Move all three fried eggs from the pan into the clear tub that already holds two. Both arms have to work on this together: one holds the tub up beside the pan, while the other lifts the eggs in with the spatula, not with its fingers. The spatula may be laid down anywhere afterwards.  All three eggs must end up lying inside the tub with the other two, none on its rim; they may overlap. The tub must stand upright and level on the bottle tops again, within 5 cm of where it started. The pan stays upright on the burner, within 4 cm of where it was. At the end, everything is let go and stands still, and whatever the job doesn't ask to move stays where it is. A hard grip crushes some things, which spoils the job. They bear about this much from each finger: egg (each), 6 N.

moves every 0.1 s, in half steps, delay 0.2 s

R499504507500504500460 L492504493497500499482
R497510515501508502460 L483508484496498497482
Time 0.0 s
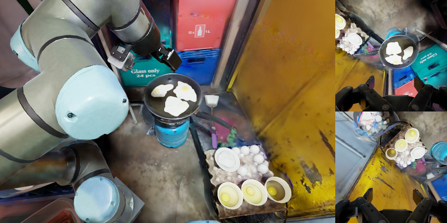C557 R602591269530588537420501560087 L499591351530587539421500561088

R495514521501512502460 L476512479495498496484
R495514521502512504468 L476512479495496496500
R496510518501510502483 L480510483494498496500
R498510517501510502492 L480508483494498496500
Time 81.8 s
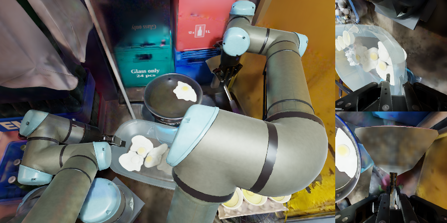C557 R566657389505599489592499538014 L457671321560579514421557521020

R506532520506502504490
R506530520506504504490
R504530521506502504490
R504530521506504504490
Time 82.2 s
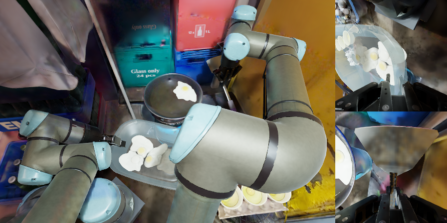C557 R567662393503600494593499536014 L457671321560579514421557521020

R506532520506502504490
R505534513
R502536508
R500536504
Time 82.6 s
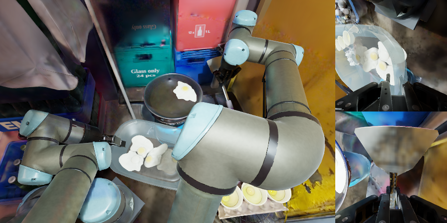C557 R568666397501600498594500535014 L457671321560579514421557521020

R500538504503502501490
R500538504
R500538504
R502534504
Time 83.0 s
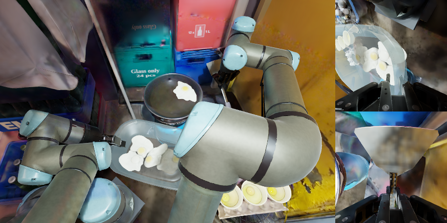C557 R568672398501600499594500535014 L457671321560579514421557521020

R502538504
R501526502
R501526502
R499530498
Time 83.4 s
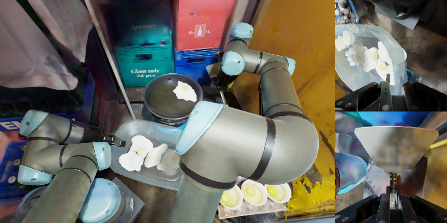C557 R568678398500600500594500534014 L457671321560579514421557521020

R500538500
R499538498
R500538500
R499538498
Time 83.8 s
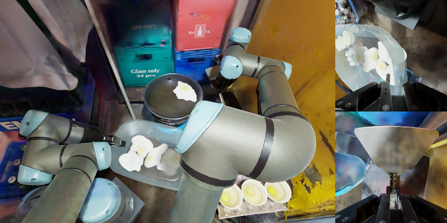C557 R568683398500600500594500534014 L457671321560579514421557521020

R500538500
R500538500
R500526500
R499526498
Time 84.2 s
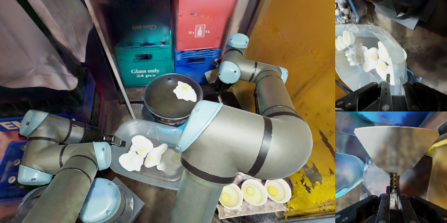C557 R568689398500600500594500534014 L457671321560579514421557521020

R499530498
R500538500
R500538500
R500538500
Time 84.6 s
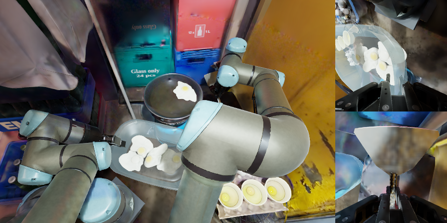C557 R568693398500600500594500534014 L457671321560579514421557521020

R499530498
R499530498
R499532498
R499538498
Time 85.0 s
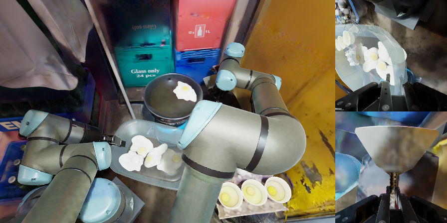C557 R568699399500600500594500534014 L457671321560579514421557521020

R499538498
R499530498
R499530498
R499532498
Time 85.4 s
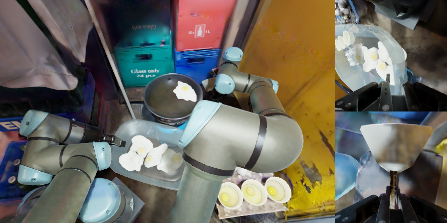C557 R568704398500600500594500534014 L457671321560579514421557521020

R499538498
R499538498
R499530498
R499528498
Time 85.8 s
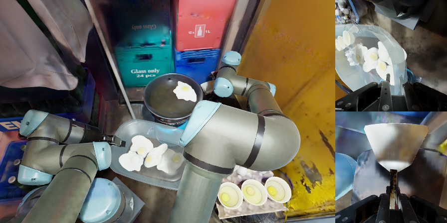C557 R568709398500600500594500534014 L457671321560579514421557521020

R500528500
R499530498
R499526498
R499522498
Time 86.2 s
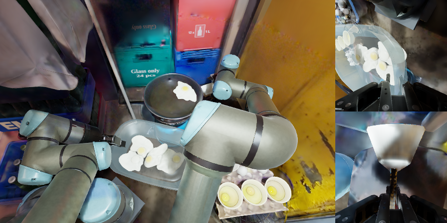C557 R568714398500600500594500534014 L457671321560579514421557521020

R499524498
R499522498
R499516498
R499514498
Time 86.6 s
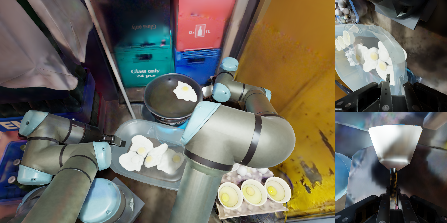C557 R568717398500600500594500534014 L457671321560579514421557521020

R499514498
R499518498
R499516498
R499516498
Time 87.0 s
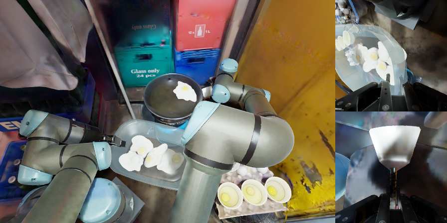C557 R568719399500600500594500534014 L457671321560579514421557521020

R499514498
R499512498
R499512498
R499512498
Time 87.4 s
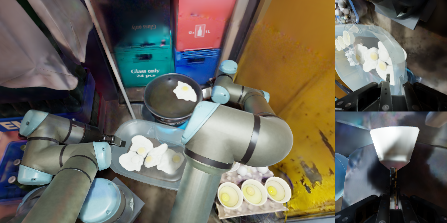C557 R568721399500600500594500534014 L457671321560579514421557521020

R499512498
R499510498
R499510498
R499510498
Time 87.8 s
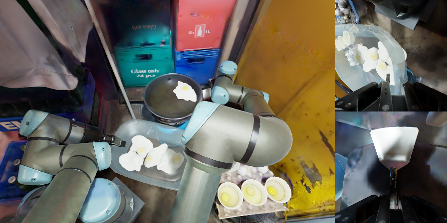C557 R568722399500600500594500534014 L457671321560579514421557521020

R499510498
R499508498
R500508500
R500508500
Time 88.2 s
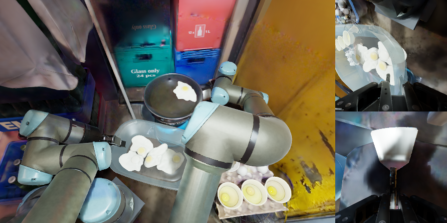C557 R568723398500600500594500534014 L457671321560579514421557521020

R500508500
R500504500
hold
hold
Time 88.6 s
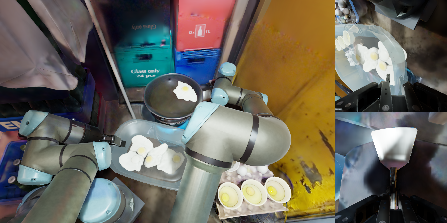C557 R568724398500600499594500534014 L457671321560579514421557521020

hold
R500490500
R502478499
R503466501
R505460504
R502466504
R503464505
R504462503
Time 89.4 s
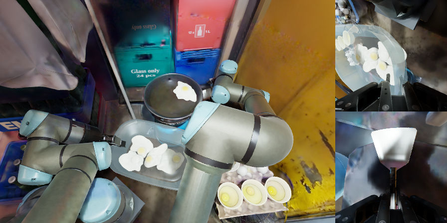C557 R568720398500600499594500534014 L457671321560579514421557521020

R505460504
R504460503
R502462504
R505458504
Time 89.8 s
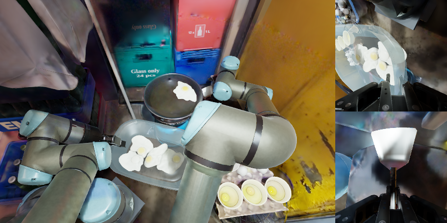C557 R569715398500600499594500534014 L457671321560579514421557521020

R505458504
R505462504
R502464504
R502462504
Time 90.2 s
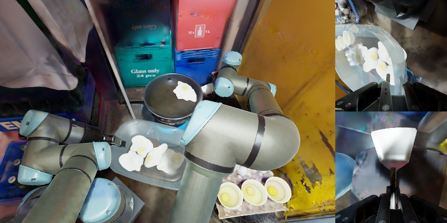C557 R569709399500600499594500534014 L457671321560579514421557521020

R502458504
R502458504
R504460503
R504460503
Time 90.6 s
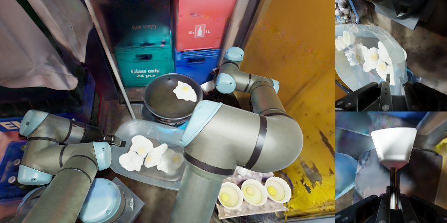C557 R569703399500600499594500534014 L457671321560579514421557521020

R504458503
R502462504
R502462504
R502462504
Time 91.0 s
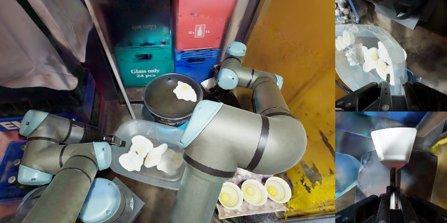C557 R570697399500600499594500534014 L457671321560579514421557521020

R501458502
R501460502
R501460502
R501460502
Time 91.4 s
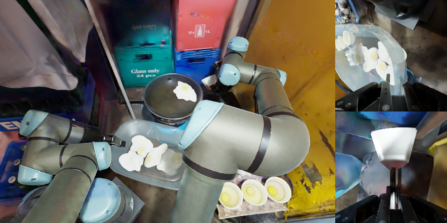C557 R570692399500600499594500534014 L457671321560579514421557521020

R501458502
R501462502
R502462504
R501462502
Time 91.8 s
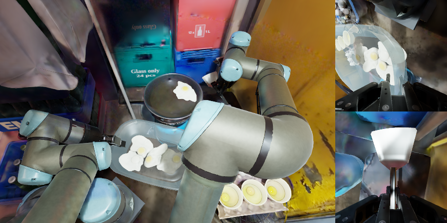C557 R570686399500600499594500534014 L457671321560579514421557521020

R501458502
R501458502
R501458502
R501460502
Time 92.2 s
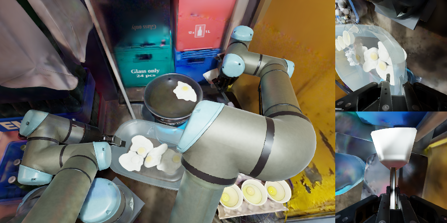C557 R570680399500600499594500534014 L457671321560579514421557521020

R501460502
R501464502
R498462501503502501490
R495462498
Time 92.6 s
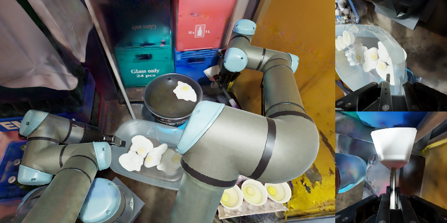C557 R570674399500600499594500534014 L457671321560579514421557521020

R493458499
R494460496500502500490
R493460499
R492460497500504500490
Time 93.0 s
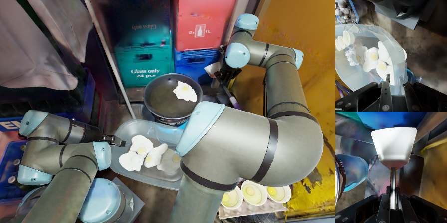C557 R569669399500600499594501533014 L457671321560579514421557521020

R491460500
R493464499
R485470497501506502490
R478474493499510503490
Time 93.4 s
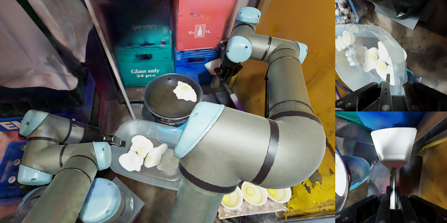C557 R568663398499600499595501531014 L457671321560579514421557521020

R472474490499512503490
R472476490499510503490
R472474490499510503490
R472476490499510503490
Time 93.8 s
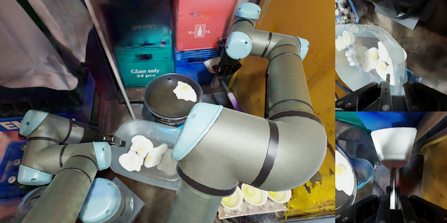C557 R565659397498600498597502525014 L457671321560579514421557521020

R472476490499510503490
R470480491499512503490
R469488487499512503490
R467494488499512503490
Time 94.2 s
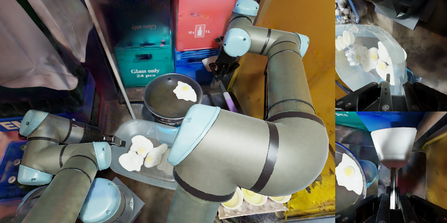C557 R559656395496600498598505518014 L457671321560579514421557521020

R467494488499512503490
R467494488497514504490
R468492485497514504490
R475492490499510503490
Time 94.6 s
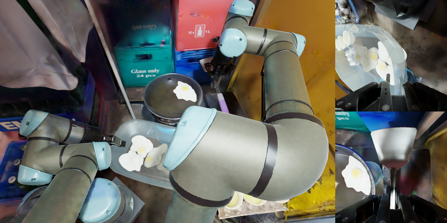C557 R554656393494600497599506511014 L457671321560579514421557521020

R475494490501508502490
R472494490499510503490
R467494488499512503490
R467494488499514503490
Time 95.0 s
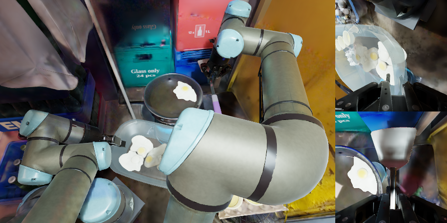C557 R550656391492600496600508504014 L457671321560579514421557521020

R469494487499512503490
R469494487499514503490
R475494490499510503490
R473494491499510503490
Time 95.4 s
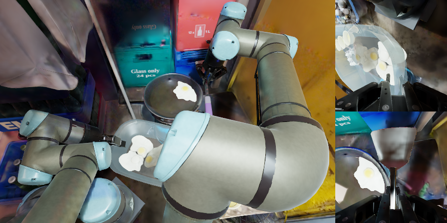C557 R544656389490599496599510495014 L457671321560579514421557521020

R472494490499510503490
R466494486499512503490
R469494487499512503490
R467494488499512503490
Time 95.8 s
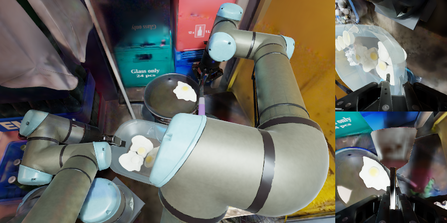C557 R539656387488599495599512488014 L457671321560579514421557521020

R469496487497514504490
R475494490499510503490
R476494492499510503490
R472494490498510501490
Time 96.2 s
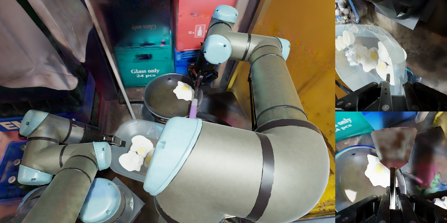C557 R534656384486599495597513480014 L457671321560579514421557521020

R467496488498514501490
R467494488499512503490
R467494488501512502490
R467494488499512503490
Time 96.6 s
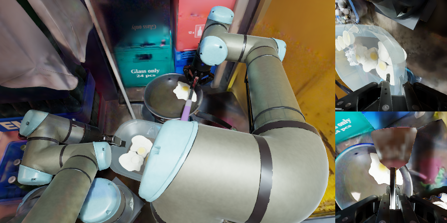C557 R529656383484599495595514472014 L457671321560579514421557521020

R475494490500510500490
R478494491499510503490
R474494489500512500490
R469496487499514503490
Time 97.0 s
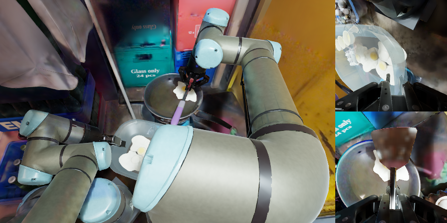C557 R524656381483598495593515466014 L457671321560579514421557521020

R467494488500514500490
R468494490501514502490
R467494488500514500490
R478496491498508501490
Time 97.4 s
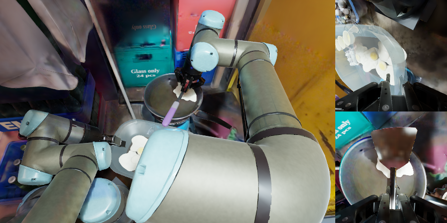C557 R519656378482598496589515458014 L457671321560579514421557521020

R478496491498508501490
R475494490500510500490
R466496486500514500490
R467494488500514500490
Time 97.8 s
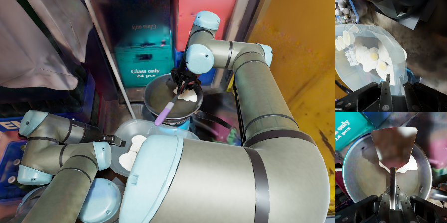C557 R515656377481598497586515452014 L457671321560579514421557521020

R469496487499514503490
R469496487499514503490
R478494491501510502490
R476494492500508500490
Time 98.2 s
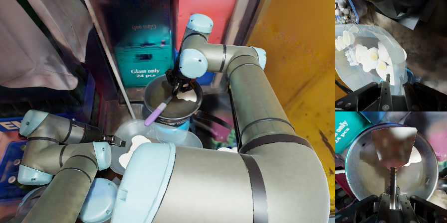C557 R509656374480598498581515444014 L457671321560579514421557521020

R475494490500510500490
R467496488498514501490
R469496487498514501490
R467494488498514501490
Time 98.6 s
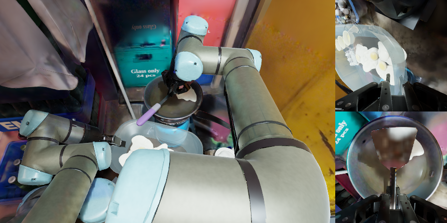C557 R505656373480598498577515438014 L457671321560579514421557521020

R469494487501514502490
R478494491501510502490
R478496491501508502490
R475494490500508500490
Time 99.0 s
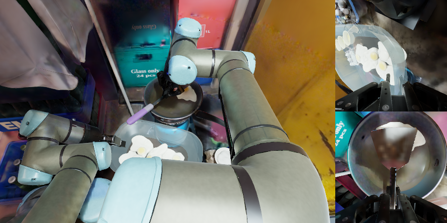C557 R499656370479598499571515431014 L457671321560579514421557521020

R469496489500512500490
R475494490500510500490
R478496491498510501490
R480494492500508500490
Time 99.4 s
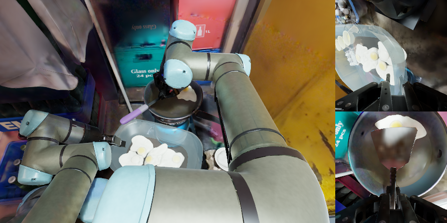C557 R495656369478598500567515427014 L457671321560579514421557521020

R480496492500508500490
R483496493501506502490
R484496495501506502490
R487494496
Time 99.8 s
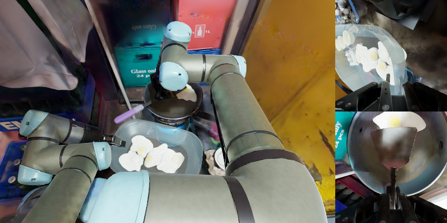C557 R492656367478598501563515423014 L457671321560579514421557521020

R488494495500504500490
R491494496500504500490
R488496495500506500490
R489496497
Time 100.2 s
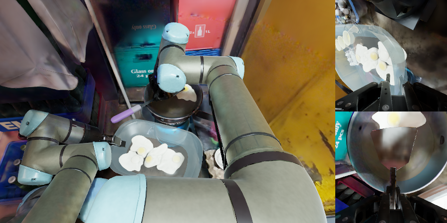C557 R490656367478597501560515422014 L457671321560579514421557521020

R491496496500504500490
R492496497
R492496497
R492494497500502500490
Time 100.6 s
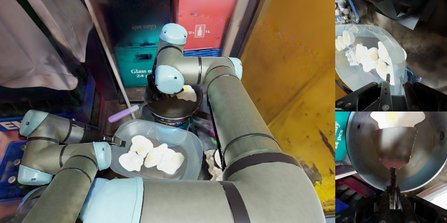C557 R488656366478597502558515420014 L457671321560579514421557521020

R494496496
R494496496
R494496496500502500490
R494494496
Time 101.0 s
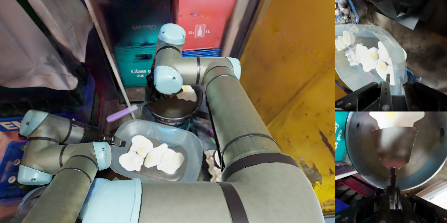C557 R487656365478597501557514419014 L457671321560579514421557521020

R494494496
R494496496500502500490
R493496499
R493496499500504500490
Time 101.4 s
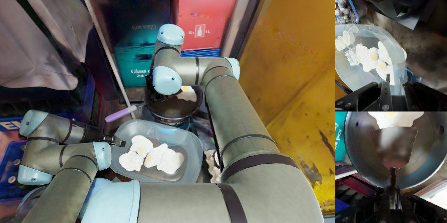C557 R486656365478597501556514418014 L457671321560579514421557521020

R493496499
R495496498
R496496497
R499494498
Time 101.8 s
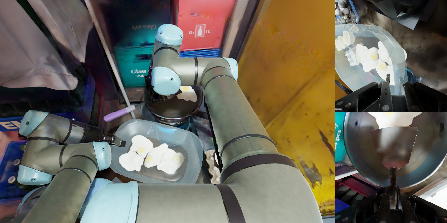C557 R485656365478597502554514417014 L457671321560579514421557521020

R500494500
R500494500
R500496500
R498498501
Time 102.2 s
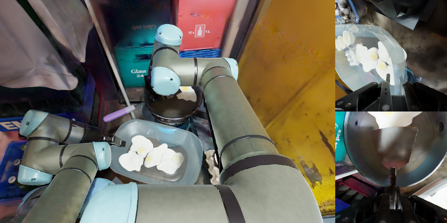C557 R485655365478597502554514417014 L457671321560579514421557521020

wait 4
R501502502496500509490
R504504503491502518490
R505508504485502528490
R505510506481500532490
R506510508480500535490
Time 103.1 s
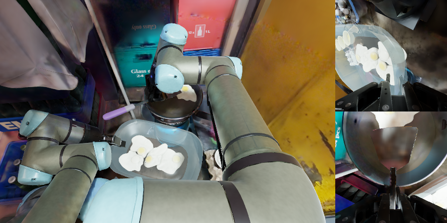C557 R485655365469595498552515416014 L457671321560579514421557521020

R506508508480500535490
R505510506482502534490
R504508507481500532490
R505514504485500523490
